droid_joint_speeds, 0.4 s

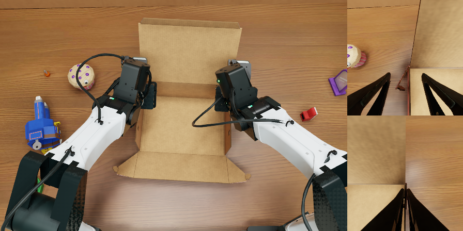R joints 25 95 56 -17 17 24, 386 -130 103, 61 -6 -79, -9 -100 0, 5. L joints -20 98 58 -14 -9 -12, 406 125 97, 61 -6 -79, -9 -100 0, 59. Camera 23 42 902, 35 -1 -94, -3 -100 0

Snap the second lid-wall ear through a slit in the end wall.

[0.00, 0.00, 0.00, 0.00, 0.00, 0.00, 1.00, 0.00, 0.00, 0.00, 0.00, 0.00, 0.00, 0.32]
